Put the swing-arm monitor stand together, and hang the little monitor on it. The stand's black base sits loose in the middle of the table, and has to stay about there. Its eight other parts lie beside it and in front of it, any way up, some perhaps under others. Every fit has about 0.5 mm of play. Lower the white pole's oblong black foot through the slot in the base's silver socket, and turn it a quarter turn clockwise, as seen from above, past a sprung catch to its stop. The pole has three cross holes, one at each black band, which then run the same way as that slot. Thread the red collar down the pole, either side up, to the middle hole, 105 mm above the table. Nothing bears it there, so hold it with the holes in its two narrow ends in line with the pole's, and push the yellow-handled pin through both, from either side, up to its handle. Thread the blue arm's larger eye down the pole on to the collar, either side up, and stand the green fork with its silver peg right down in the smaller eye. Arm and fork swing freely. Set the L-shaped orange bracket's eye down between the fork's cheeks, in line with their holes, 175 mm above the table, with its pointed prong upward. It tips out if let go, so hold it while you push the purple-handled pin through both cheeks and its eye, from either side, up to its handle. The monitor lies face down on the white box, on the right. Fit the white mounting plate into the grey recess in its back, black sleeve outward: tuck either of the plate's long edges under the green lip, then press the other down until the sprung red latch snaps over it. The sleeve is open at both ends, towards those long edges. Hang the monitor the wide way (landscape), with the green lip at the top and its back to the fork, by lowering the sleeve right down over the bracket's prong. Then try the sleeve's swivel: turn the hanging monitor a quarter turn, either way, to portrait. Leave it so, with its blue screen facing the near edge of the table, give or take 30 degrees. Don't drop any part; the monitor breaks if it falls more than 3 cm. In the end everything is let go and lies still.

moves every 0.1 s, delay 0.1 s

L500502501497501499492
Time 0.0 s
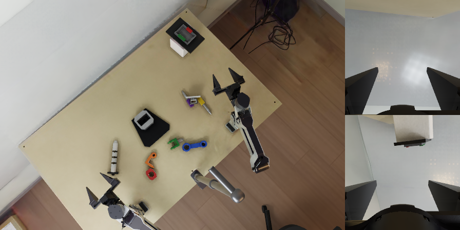C580 R560832366457501590410488457088 L409835234428509569431509428088

R500498500 L500504503494502498492
R500498500 L500507505489504496484
L500511506485506494488
L499513507483506493481
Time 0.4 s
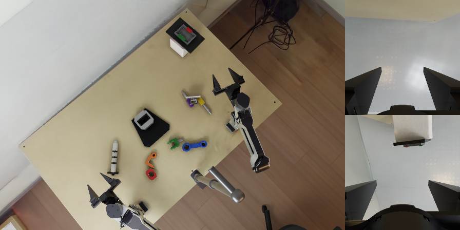C580 R560832366457501590411488457088 L410835235431515571429505430076

L499514507482505492486
L500514508482506491484
L500513509481507492491
L500514509481507492495
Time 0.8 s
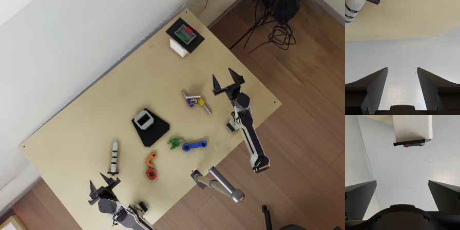C580 R560832366457501590411488457088 L410840238440540570423495437051

L500514509481507492500
L500514508481507492500
L500514508482507492500
L500514509482507492500
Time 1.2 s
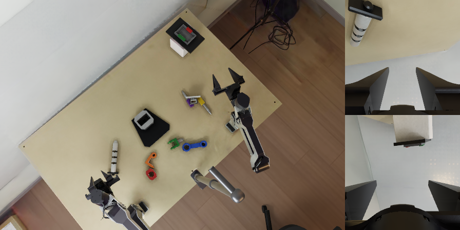C580 R560832366457501590410488457088 L411844241451561563416488447049

L501514508481507492500
L501514509481508492500
L500514509481508493500
L500514508481508493500
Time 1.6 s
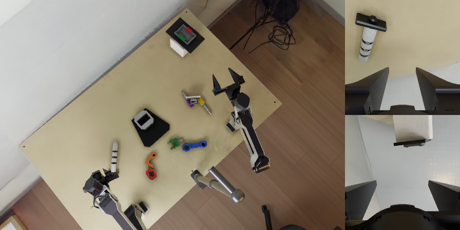C580 R560832366457501590410488457088 L411848243462577552411485457049

L501514508481508492500
L500514508481507493500
L500514509481507493500
L501514509481508493500
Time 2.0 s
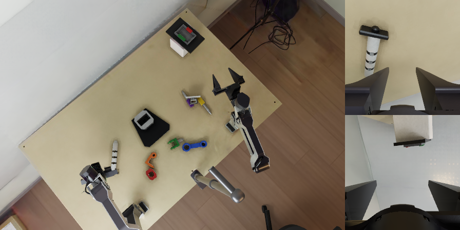C580 R560832366457501590410488457088 L412852246476592532406485471049

L501514509481508493500
L500514509481508493500
L500515508481508493500
L500515508481508493500
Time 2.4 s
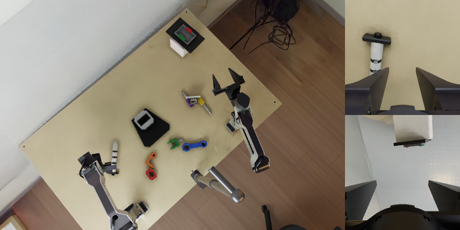C580 R560832366457501590410488457088 L412856248485598513402488482049

L501514507482507493500
L500511506488505495500
L500509505490505496500
L500508504489505497500
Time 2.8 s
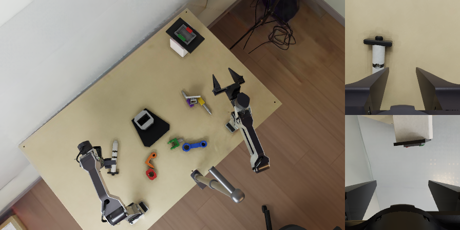C580 R560832366457501590410488457088 L412860251495600492400494493048

L500508505490505497500
L500508504491504497500
L500507503491504497500
L500506503493504498500
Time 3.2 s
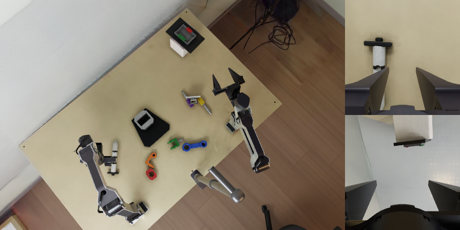C580 R560832366457501590410488457088 L413861252498598480400498498048

L499506503495503498500
L499504502497502499500
L499503501
hold
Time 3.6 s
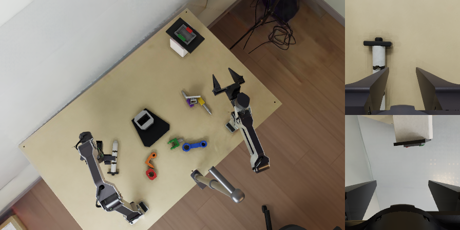C580 R560832366457501590410488457088 L412863253500597475400500501048

hold
hold
L503501499
L506501499
L508501499
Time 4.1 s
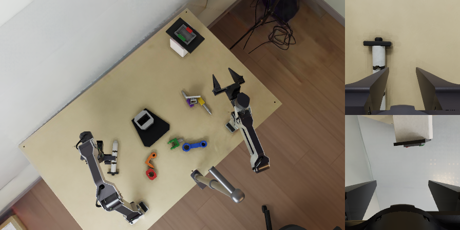C580 R560832366457501590410488457088 L413863253500597474400500501048

L506500499
L506500499
L506500499
L508500499
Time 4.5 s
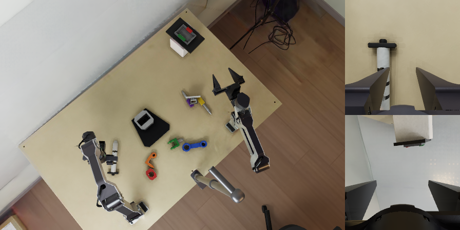C580 R560832366457501590410488457088 L415863252500596473400501502048

L506499499
L506499499
L507500500
L508500500
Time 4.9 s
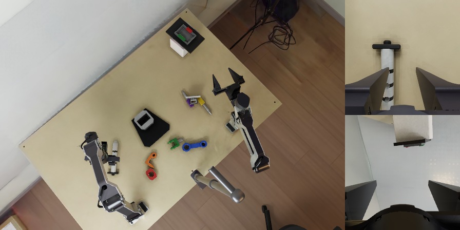C580 R560832366457501590410488457088 L418863251500596473400500502048

L506500500
L506500499
L507501499501500500500
L508501499
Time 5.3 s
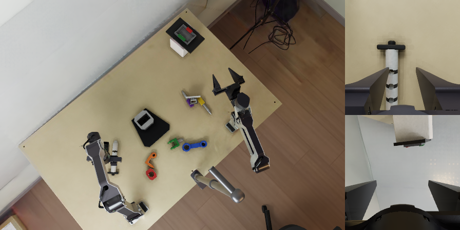C580 R560832366457501590410488457088 L420864251500596473400500502048

L506500500
L505501500
L506502499500500500500
L507504498
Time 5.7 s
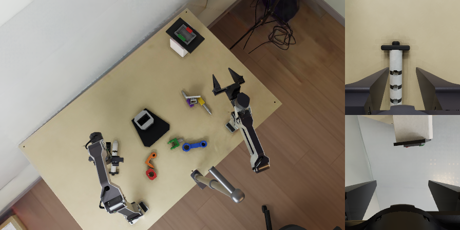C580 R560832366457501590410488457088 L422864251500596472400501503048

L505503499
L504503499
L504504499
L505506498
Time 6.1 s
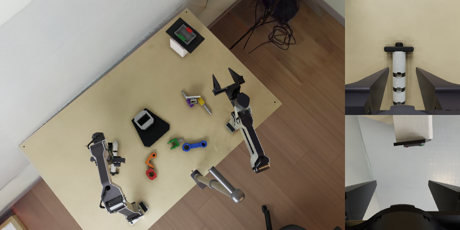C580 R560832366457501590410488457088 L424866250500596472400501503048

L504504499
L503504499
L502506499
L502507498
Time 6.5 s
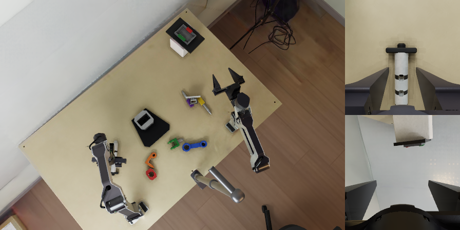C580 R560832366457501590410488457088 L425867250500596472400501503048

L502505499
L501506499
L501507499
L501508499
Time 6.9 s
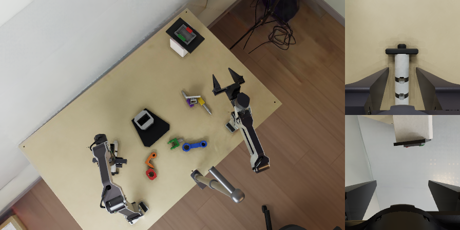C580 R560832366457501590410488457088 L425870249499596473400500503048

L501506499
L501507499
L501508499
L501509499
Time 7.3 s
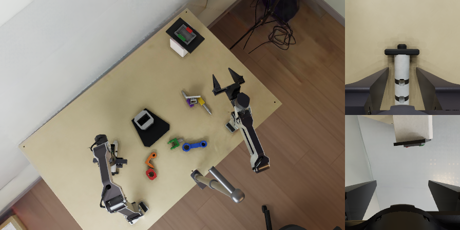C580 R560832366457501590410488457088 L425871249499596473400500503048

L501507499
L501507499
L501508500
L500500500
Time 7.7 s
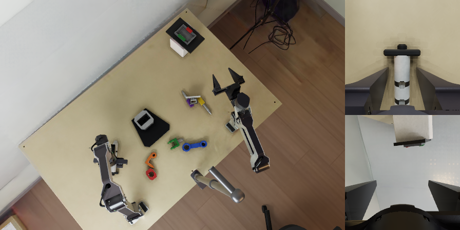C580 R560832366457501590410488457088 L425873249499596473400500503048

hold
L500500500
hold
L500497499
L501494499
L501494500
L500495501
L499496501501500501463
L500497501501500501463
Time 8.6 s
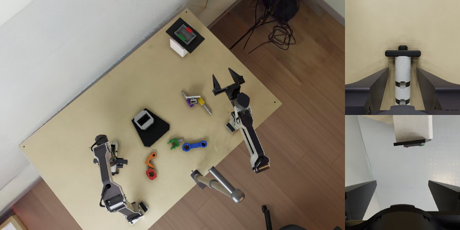C580 R560832366457501590410488457088 L425873248500596472400501503048

L500497501501500500476
L500498501501500500486
L500498501501500501486
L499498501501500501486
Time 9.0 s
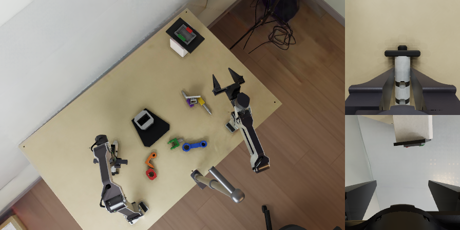C580 R560832366457501590410488457088 L425872249500596472400501503026

hold
hold
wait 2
L500489500
L500477500
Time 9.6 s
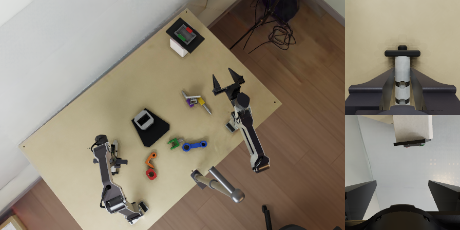C580 R560832366457501590410488457088 L425871249500596473400500503026

L504475510507498503490
L509479520513495505490
L514485525517495506490
L515489527519494507490
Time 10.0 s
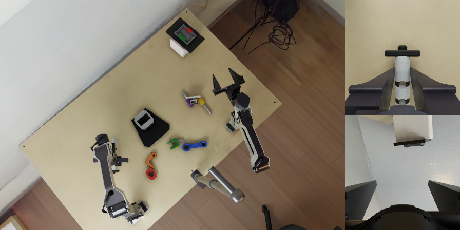C580 R560832366457501590410488457088 L427864251497598479400497499026

L517491526519494507490
L517491526519494507490
L517491526519495507490
L516491526518495507490
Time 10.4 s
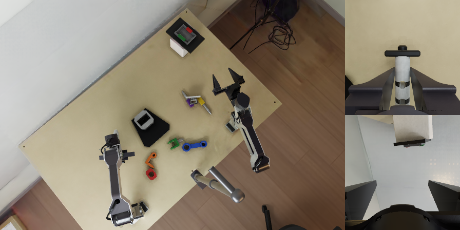C580 R560832366457501590410488457088 L434861264487599506402488486026

L517491526518494507490
L517491527519494507490
L517492527519495507490
L516492526518495507490
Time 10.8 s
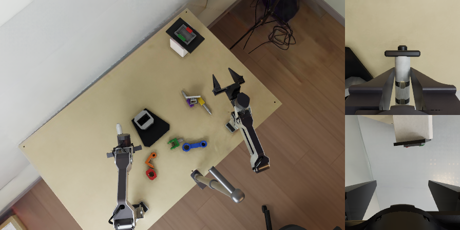C580 R560832366457501590410488457088 L440857274476593529405484473026

L517492526518494507490
L517492526518494506490
L518492526518495506490
L517494526518494507490
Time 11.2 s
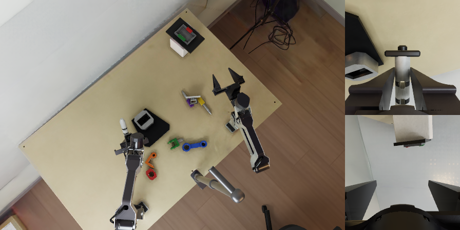C580 R560832366457501590410488457088 L446853285464579549410484460026

L518495526517494507490
L518497525516494506490
L518497525516494506490
L518497525517494507490
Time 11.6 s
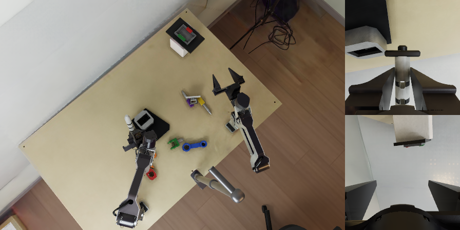C580 R560832366457501590410488457088 L452849295452561563416487447026

L519496526517494507490
L518497524516495506490
L513501517510497503490
L510502514507497503490
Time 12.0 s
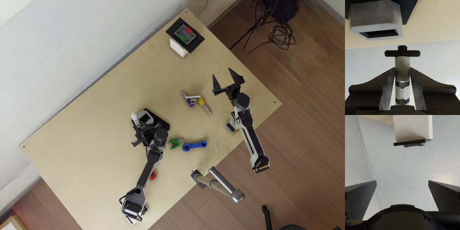C580 R560832366457501590410488457088 L457846303442542570421493439026

L508500513508496503490
L510498514509497503490
L508503511507497503490
L506506509505498502490
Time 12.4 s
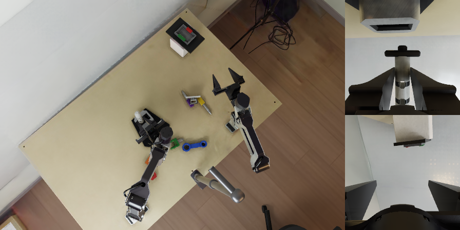C580 R560832366457501590410488457088 L461845308437531572424499434026

L505507507503498502490
L503505504
L503506503
L501508502
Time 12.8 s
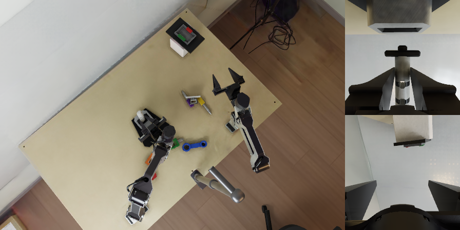C580 R560832366457501590410488457088 L462847310435527571426500433026

L500508501
L500507500
L500505500
L500503500
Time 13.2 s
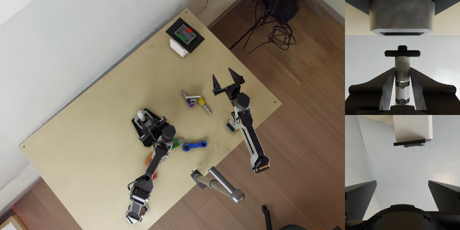C580 R560832366457501590410488457088 L462848311435527572426500433026

L500502500
hold
hold
hold
hold
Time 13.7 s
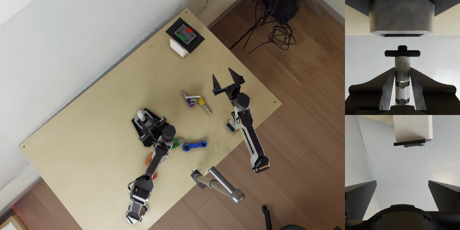C580 R560832366457501590410488457088 L462849311435527571426500433026

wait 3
L500503500
L501506501500501500490
L501506501
L500507500
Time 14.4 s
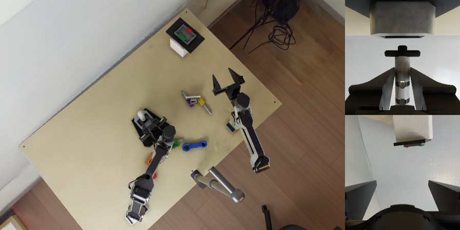C580 R560832366457501590410488457088 L462850311435526572426500433026

L500507500
L500506500
L500507500
L500508500
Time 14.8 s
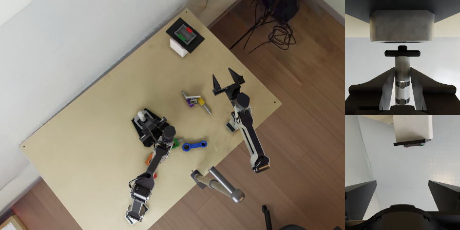C580 R560832366457501590410488457088 L462852311435526572426500433026

L500507500
L499507501
L499507502
L499508501
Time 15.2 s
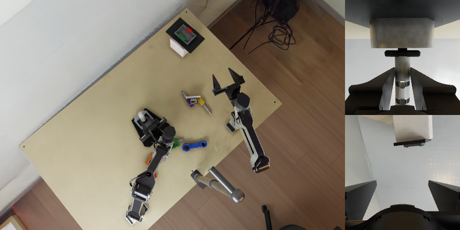C580 R560832366457501590410488457088 L463854311435526572426500433026

L499509498
L498506498
L500506499
L502506500
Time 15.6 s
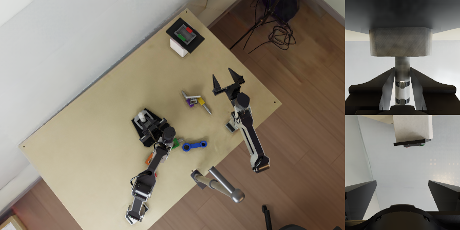C580 R560832366457501590410488457088 L462856310435526572426500433026

L501506500
L502508501
L502509502
L502509501
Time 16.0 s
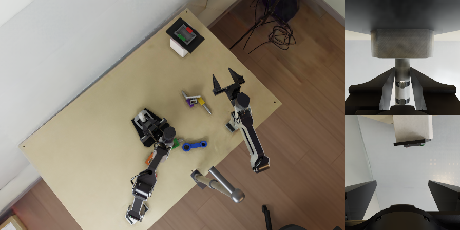C580 R560832366457501590410488457088 L463856311435525572426501433026

L501512502
L500500500500500500490
hold
hold
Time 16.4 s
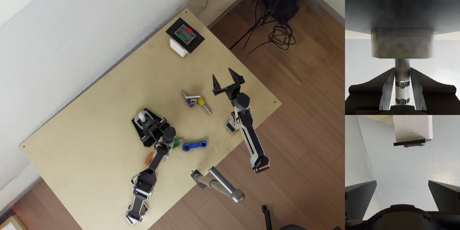C580 R560832366457501590410488457088 L463856311434524571427501432026

hold
L499501499498501499490
L497502497496502499490
L500502498497501499490
L501502497
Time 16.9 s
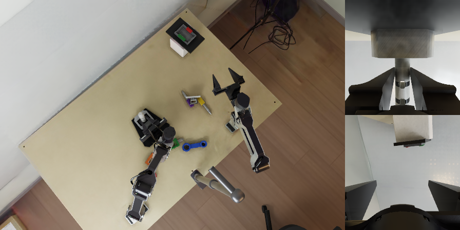C580 R560832366457501590410488457088 L463857311436526572425501433026

L503502499
L503502501
L502502502
L501502503
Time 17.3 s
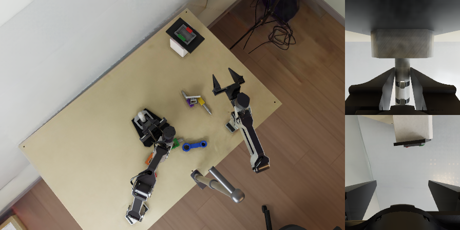C580 R560832366457501590410488457088 L462857311436527571426500433026

L499503502
L497503501
L497504499
L498503497
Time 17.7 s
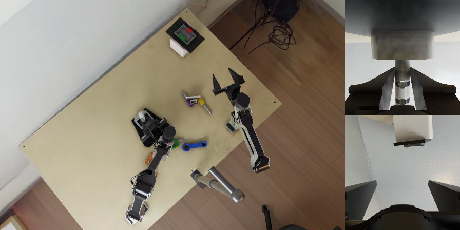C580 R560832366457501590410488457088 L463857311436527571426499433026

L500502497
L501503497
L502504498
L503504499
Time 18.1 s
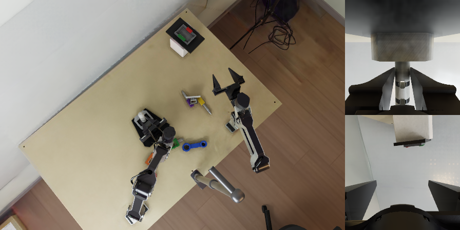C580 R560832366457501590410488457088 L462858311436527572425500433026

L503505501
L503506503
L500508502
L499509503
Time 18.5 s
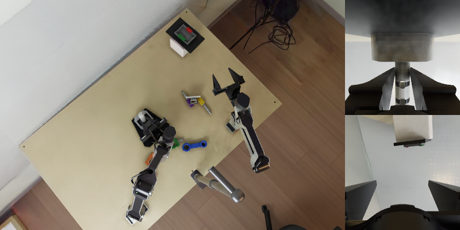C580 R560832366457501590410488457088 L463858311435526571426500432026

L497508501
L496503499
L499501499
L501499499
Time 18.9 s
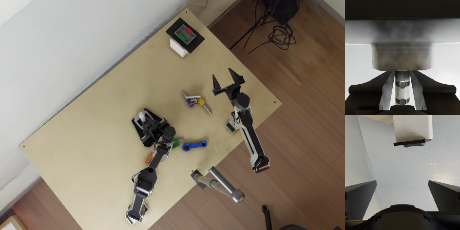C580 R560832366457501590410488457088 L463860311436527572425499433026

hold
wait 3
L500502500
L500504500499500500490
L500503500499503500490
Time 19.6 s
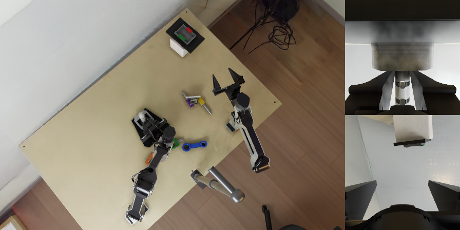C580 R560832366457501590410488457088 L463861311436527572426500433026

L500502500499506500490
L500503500499511500490
L500502500499515500490
L501503499499518499490
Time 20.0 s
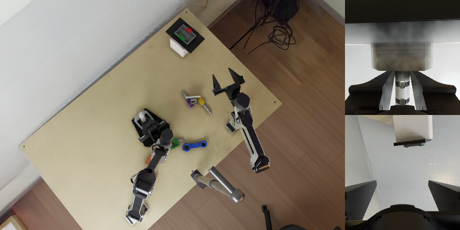C580 R560832366457501590410488457088 L463860311443527578419499441026

L502502499499519499490
L501502499500519499490
L500502499500519500490
L500502499499519500490
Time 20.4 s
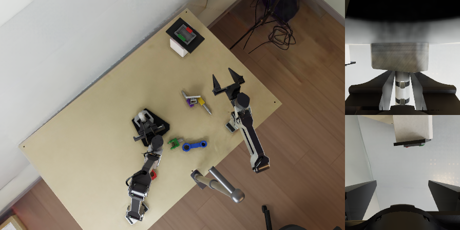C580 R560832366457501590410488457088 L463861311464527590407500463026

L500502499499519500490
L500502499499519500490
L500502499499519500490
L499502499499518500490
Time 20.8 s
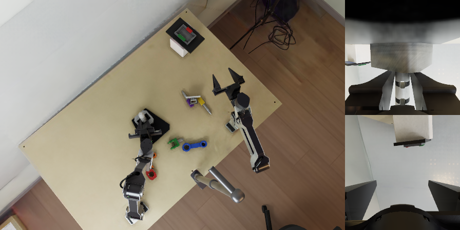C580 R560832366457501590410488457088 L463861312489527596401500489026

L499502499499518500490
L499501499500518500490
L499501499500518500490
L499502499500518500490
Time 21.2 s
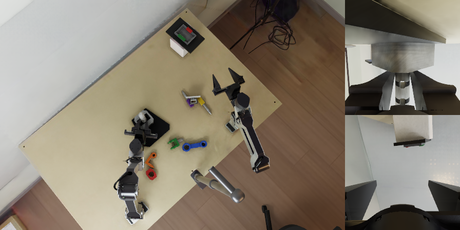C580 R560832366457501590410488457088 L464860311515527595401500515026

L499502499499518500490
L499502499499518500490
L499502499499518500490
L499501499500519500490
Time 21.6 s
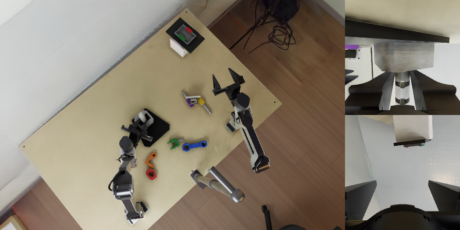C580 R560832366457501590410488457088 L464860311536527589407500537026

L500502500500519500490
L499502500500516500490
L499502500499514500490
L499502500500512500490
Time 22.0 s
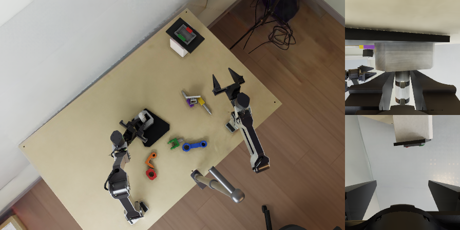C580 R560832366457501590410488457088 L465860311558527577420500561026

L499502500500512500490
L499502500500511500490
L499502500500511500490
L499502500500511500490
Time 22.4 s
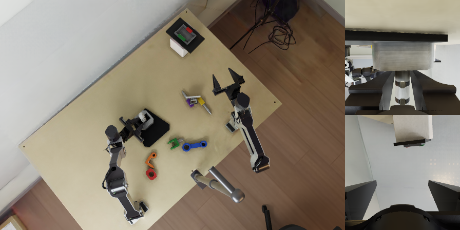C580 R560832366457501590410488457088 L465860311569527567430500571026

L499502500500512500490
L499502500500512500490
L500500500500500500490
L500500500500500500490
